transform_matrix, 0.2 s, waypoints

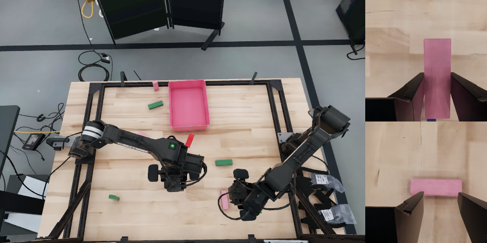R -205 -172 67, -4 49 -87, 100 5 -1, 33. L -144 55 117, -22 0 -97, -3 100 1, 23. Camera -321 16 1036, 42 0 -91, -2 -100 -1
right matrix: -0.036 0.999 -0.035 -0.205 0.873 0.049 0.486 -0.172 0.487 -0.013 -0.873 0.067; gripper: 0.033
left matrix: -0.974 -0.028 -0.224 -0.144 -0.029 1.000 -0.001 0.055 0.224 0.005 -0.974 0.117; gripper: 0.023

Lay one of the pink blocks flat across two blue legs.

right matrix: -0.043 0.999 -0.021 -0.208 0.884 0.048 0.465 -0.173 0.465 0.001 -0.885 0.052
left matrix: -0.974 -0.004 -0.225 -0.085 -0.005 1.000 0.004 0.049 0.225 0.005 -0.974 0.135; gripper: 0.012
